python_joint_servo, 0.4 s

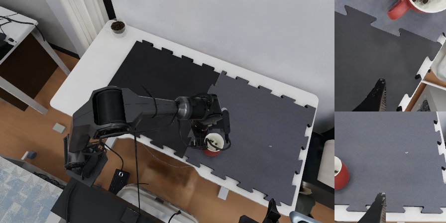R joints 4 1 -26 -4 68 3, 100 -310 357, 76 1 -65, 4 -100 2, 88. L joints -52 118 -87 3 64 12, 243 -10 222, -2 2 -100, -92 -39 1, 98. Camera 6 -2 964, 33 15 -93, 41 -91 0
right.servo_j([0.072, 0.025, -0.448, -0.070, 1.195, 0.061])
right.gripper.move(0.088)
left.servo_j([-0.907, 2.066, -1.511, 0.057, 1.110, 0.207])
left.gripper.move(0.098)

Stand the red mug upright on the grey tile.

left.servo_j([-0.899, 1.997, -1.430, 0.057, 1.098, 0.196])
left.gripper.move(0.100)
